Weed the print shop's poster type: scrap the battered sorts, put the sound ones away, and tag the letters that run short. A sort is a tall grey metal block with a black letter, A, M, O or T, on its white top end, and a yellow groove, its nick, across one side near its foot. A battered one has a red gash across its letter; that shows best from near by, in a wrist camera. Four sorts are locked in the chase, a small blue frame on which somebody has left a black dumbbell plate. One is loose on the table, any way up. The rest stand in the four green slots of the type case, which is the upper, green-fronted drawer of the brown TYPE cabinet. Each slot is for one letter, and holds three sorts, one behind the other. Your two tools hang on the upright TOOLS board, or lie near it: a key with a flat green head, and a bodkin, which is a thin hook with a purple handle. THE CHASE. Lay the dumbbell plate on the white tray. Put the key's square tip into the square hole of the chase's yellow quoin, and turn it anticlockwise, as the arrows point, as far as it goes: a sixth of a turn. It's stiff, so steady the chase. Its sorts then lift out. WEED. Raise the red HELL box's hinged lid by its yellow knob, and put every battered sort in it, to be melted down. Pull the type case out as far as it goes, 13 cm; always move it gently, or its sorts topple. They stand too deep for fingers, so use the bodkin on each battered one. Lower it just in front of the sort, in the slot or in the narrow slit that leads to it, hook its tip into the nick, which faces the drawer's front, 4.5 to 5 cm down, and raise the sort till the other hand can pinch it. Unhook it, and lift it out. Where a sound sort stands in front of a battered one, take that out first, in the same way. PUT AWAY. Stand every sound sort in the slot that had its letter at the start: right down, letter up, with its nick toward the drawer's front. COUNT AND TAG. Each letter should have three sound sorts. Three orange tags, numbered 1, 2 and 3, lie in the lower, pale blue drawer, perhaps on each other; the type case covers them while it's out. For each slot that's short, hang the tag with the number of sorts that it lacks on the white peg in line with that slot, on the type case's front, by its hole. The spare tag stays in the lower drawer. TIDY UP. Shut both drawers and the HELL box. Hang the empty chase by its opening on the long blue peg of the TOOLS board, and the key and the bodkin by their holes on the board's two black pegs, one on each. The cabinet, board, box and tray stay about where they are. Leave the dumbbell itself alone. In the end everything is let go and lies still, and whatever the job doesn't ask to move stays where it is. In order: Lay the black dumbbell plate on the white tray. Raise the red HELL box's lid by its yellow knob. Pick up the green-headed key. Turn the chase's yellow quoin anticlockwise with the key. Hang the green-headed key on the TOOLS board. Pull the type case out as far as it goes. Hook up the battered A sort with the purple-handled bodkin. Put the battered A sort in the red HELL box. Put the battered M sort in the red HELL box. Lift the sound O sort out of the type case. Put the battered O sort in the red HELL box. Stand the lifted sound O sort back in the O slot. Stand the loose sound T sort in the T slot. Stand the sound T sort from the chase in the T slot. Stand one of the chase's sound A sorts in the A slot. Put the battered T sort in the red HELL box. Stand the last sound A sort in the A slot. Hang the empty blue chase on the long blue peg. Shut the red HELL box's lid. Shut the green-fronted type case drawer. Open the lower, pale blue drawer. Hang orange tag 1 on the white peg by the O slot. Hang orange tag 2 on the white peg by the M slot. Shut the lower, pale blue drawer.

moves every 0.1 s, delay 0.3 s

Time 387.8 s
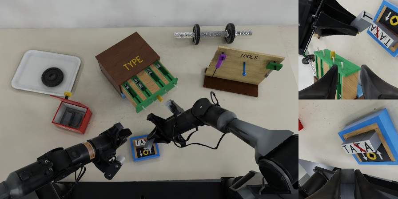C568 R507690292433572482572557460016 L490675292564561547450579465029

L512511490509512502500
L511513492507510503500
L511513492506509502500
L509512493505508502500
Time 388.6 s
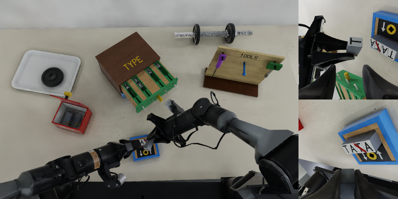C568 R507690292433572482572557460016 L497680287573555541442581496034

L506509493504507502500
L504507495502505501500
L502506497
L501505497
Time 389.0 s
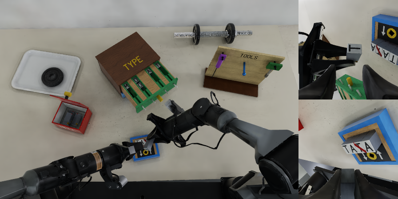C568 R507690292433572482572557460016 L498681285575554539441580502034

L500505498
L500505498
L500505498
L500504499
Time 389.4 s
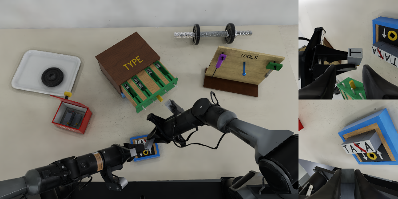C568 R507690292433572482572557460016 L499681285576554537441580504034

L500502499
hold
hold
hold
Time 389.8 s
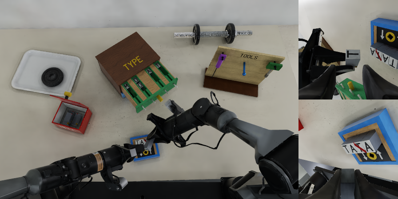C568 R507690292433572482572557460016 L499683284576554537440580504034

L501504499502500500500
L501508497504501500500
L506510500505501501500
L510509504
L511506505
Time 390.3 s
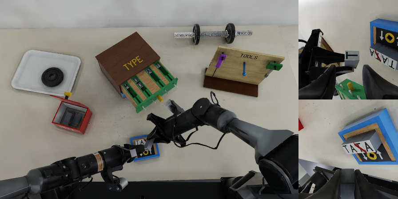C568 R507690292433572482572557460016 L499685284576554537440580506034

L511503505
L511500505
L511499505
L511499504
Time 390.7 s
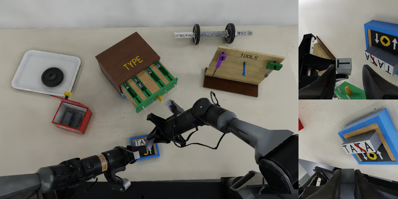C568 R507690292433572482572557460016 L501688285575555538438579507034

L511499504
L511499504
R499498499 L510498504
R498497498 L508496503
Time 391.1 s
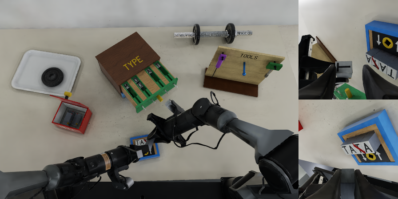C568 R508691292433573482572557460016 L503690286575555538439579507034

R497497497 L507495503
R497497497 L507495502
R497497497 L507495503500500498477
R497497497 L507495502501501498477
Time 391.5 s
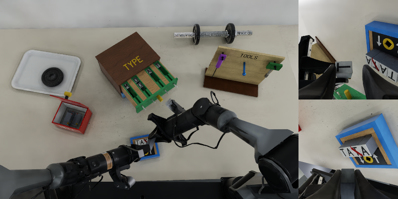C568 R508692293434573483573557462016 L504690286575555538439579507034

R498497497 L505498502500500499489
R498497496 L502502501
R498497496 L502502501
R498497496 L502502501
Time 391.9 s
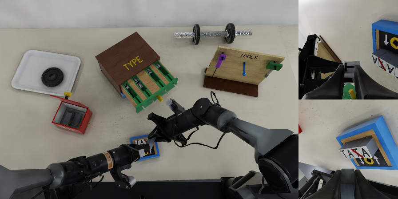C568 R508692293434573484573557461016 L505688286576552538441580508013

R498497496 L502502501
R498498496 L502502501
R498498496 L502502501
R498498496 L502502501
R498498496 L502502501
R498498496 L502502501
R498498496 L502502501
R498498496 L502502501
R498498496 L502502501
R498498496 L502502501
R498498496 L502502501
R498498496 L502502501
R498498496 L502502501
R498498496 L502502501499500501537
R498498496 L502502501499500501537
R498497496 L502502501499500502523
R502501503 L501501501
R508507512505501496490
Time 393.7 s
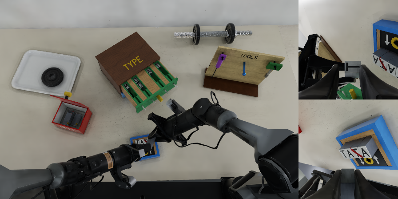C568 R507690291432571481571557459016 L505689286576552538441580508045

R508508512506501496490
R507508510505501496490
R506506508504501497490
R504504504
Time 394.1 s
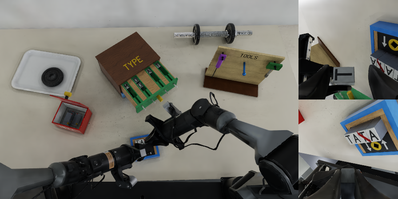C568 R506689290432570479571557458016 L505689286575554537440579507049

R502502502
hold
hold
hold
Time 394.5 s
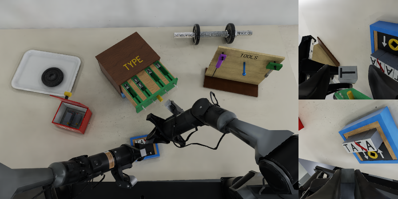C568 R507690292433572482572557460016 L505689287575554537439579507049

L500498501501500499490
L499497502501500498490
L499497501501500498495
L500498500
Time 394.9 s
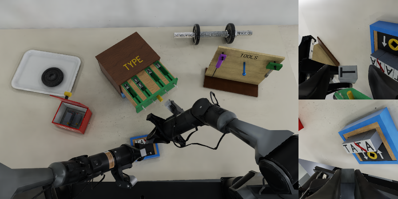C568 R507690292433572482572557460016 L505689287575554537439579507045

L499499500501500499472
L499500500501500499472
L499501499500500499485
L499500499501500499490
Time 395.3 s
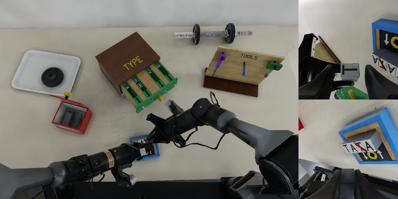C568 R507690292433572482572557460016 L506689287576553538440580508027

L500500499501500499491
L500500500501500500491
hold
hold
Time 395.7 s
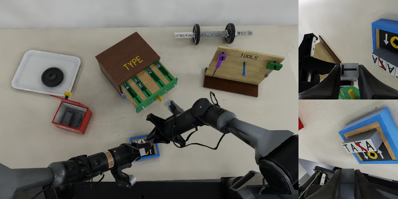C568 R507690292433572482572557460016 L505689287576552538441580508022

hold
hold
R501501500499500500521
R501501500499500500521
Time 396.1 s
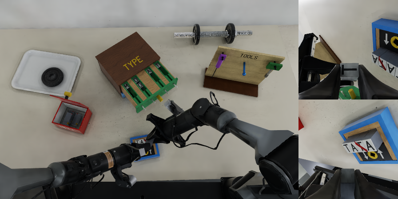C568 R507690292433572482572557460016 L505689287576552538441580508022

R500501499499500500514
R499501497
R499501497
R499501497
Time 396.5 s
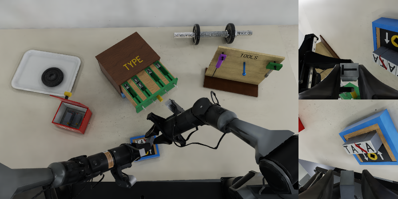C568 R507690292433572482571557460035 L505688287576552539441580510022

R499501498
R499500498
hold
hold
hold
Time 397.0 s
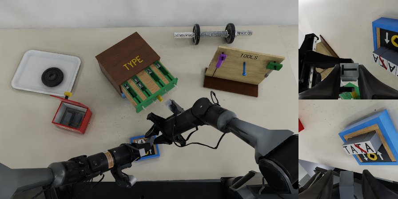C568 R507690292433572482571557459035 L505688287576552539441580509022

R507492501
R515484503
R521478504504498498500
R524475507509495496500
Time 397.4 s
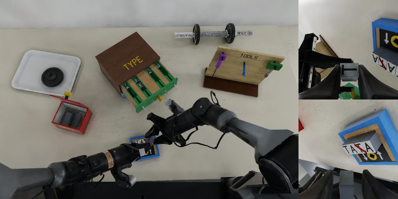C568 R507690292433572481572557459035 L505689287576552539441580509022

R517482505514492492500
R511490503517489490500
R506496502519488489500
R504499504521488490500
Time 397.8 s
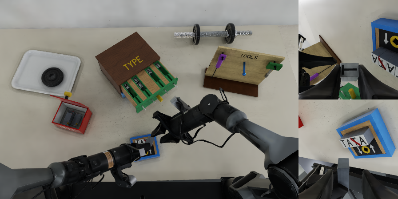C568 R514684293436575482576556466035 L505689287576552539441580509022

R503499507523489490500
R503498509524489491500
R503498509524488492500
R502498509524488493500
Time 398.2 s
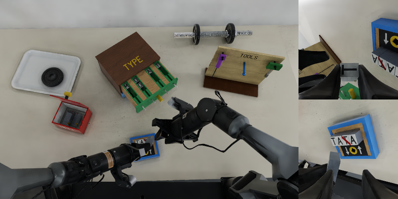C568 R516685290449585487586550489035 L505689287576552539441580509022

R502499508523487494500
R503500506523487494500
R504500506523487494500
R503500506523486495500
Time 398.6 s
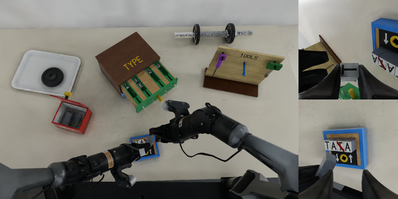C568 R517686291458591500590542514035 L505689287576552539441580509022

R502500506522486497500 L501495505497496499490
R500500505522485498500 L503490510495491498490
R499499504522484499500 L504484516491485496490
R498498504522483499500 L505480520489482494490
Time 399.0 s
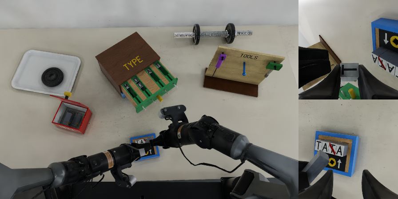C568 R519688291464592513588529537035 L505689287576553539440580508022

R498497503521483500500 L503480522488481494490
R497497502520482501500 L502481523487482493490
R497497501520481503500 L502483522486483493490
R496496499519480504500 L502484523485483492490
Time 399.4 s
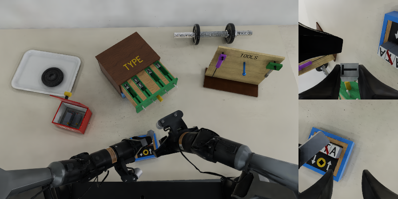C568 R521690292463589527578514560035 L507683294570554547447583484022

R497495499519480505500 L503484526485482491490
R497494498518481506500 L503483529486482491490
R497494498517481506500 L504486532486482491490
R497495496515481506500 L504490532486482492490
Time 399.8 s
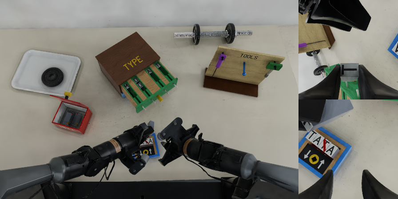C568 R523691292456582536564501577035 L508678301565555551460583462022

R497495496511484505500 L504494533485483492490
R497495497509487505500 L504495533485484492490
R497495498506491504500 L505495533485485490490
R496495498505493504500 L505495533485485489490
